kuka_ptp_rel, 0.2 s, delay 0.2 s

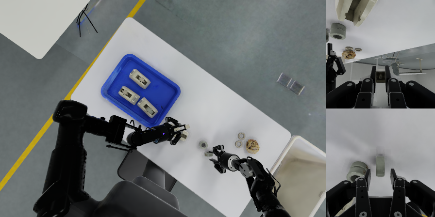R joints 65 -15 -43 52 29 23 -30, 270 -190 55, -21 27 -94, -79 -62 0, 40. L joints -37 23 5 -94 123 6 28, 308 33 147, 58 -58 -57, 70 71 0, 17. Camera 306 148 1003, 3 2 -100, 56 -83 0

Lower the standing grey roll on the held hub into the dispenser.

R: PTP_REL {A1 0.08, A2 0.13, A3 -0.28, A4 -0.08, A5 0.25, A6 0.11, A7 -0.01}
R: GRIP(34.0)
L: GRIP(10.9)
